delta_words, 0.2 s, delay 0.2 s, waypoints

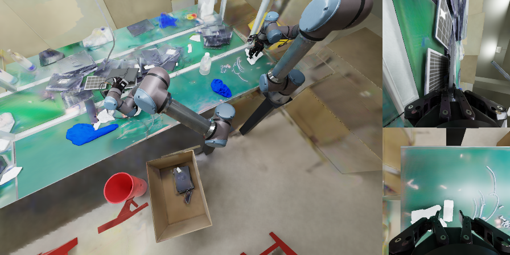R 524 889 1012, 0 100 0, -89 0 -46, 55. L -532 870 741, -12 38 92, -12 -92 36, 15. Camera 1728, 0 93 38, 100 0 0

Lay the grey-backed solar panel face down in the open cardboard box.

R up 24 tipleft 1 open 1 L up 35 tipaway 0 close 15
